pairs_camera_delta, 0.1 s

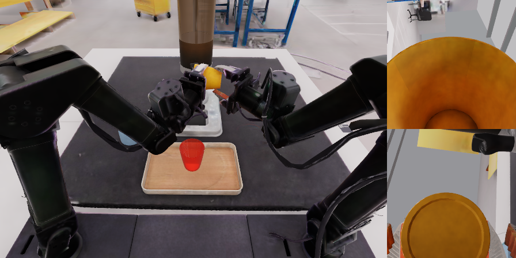R 70 -137 573, -70 -55 46, 3 62 78, 79. L 30 -148 578, 43 -73 53, -1 -59 -80, 70. Camera 545, 0 -72 -69

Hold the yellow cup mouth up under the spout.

R: position x=+8 y=+1 z=-9 rotation rx=+2.1 ry=+4.0 rz=-3.2 grip=+1 | L: position x=-31 y=+8 z=+5 rotation rx=+2.4 ry=-2.8 rz=+4.7 grip=-10
